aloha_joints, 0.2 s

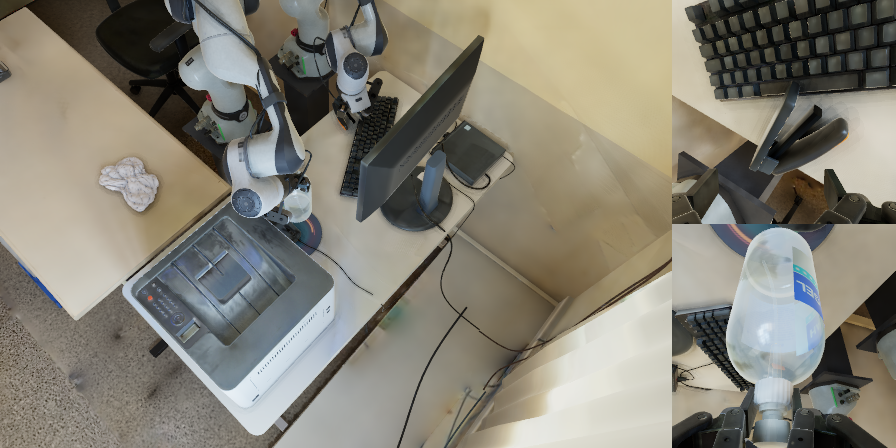R joints 1 10 -33 -116 28 83 28, 407 -310 251, -29 64 -71, -93 -37 4, 32. L joints 0 -7 -30 -154 2 123 -52, 263 85 110, -31 28 -91, 31 -87 -38, 87. Camera 1007 -816 1449, -30 35 -89, 75 67 0
[0.004, -0.118, -0.530, -2.679, 0.035, 2.144, -0.916, 0.99, 0.012, 0.181, -0.578, -2.017, 0.487, 1.452, 0.491, 0.36]

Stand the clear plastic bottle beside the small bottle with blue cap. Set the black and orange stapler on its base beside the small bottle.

[-0.064, -0.236, -0.533, -2.788, 0.051, 2.198, -0.630, 1.00, 0.041, -0.072, -0.565, -2.303, 0.284, 1.537, 0.380, 0.00]
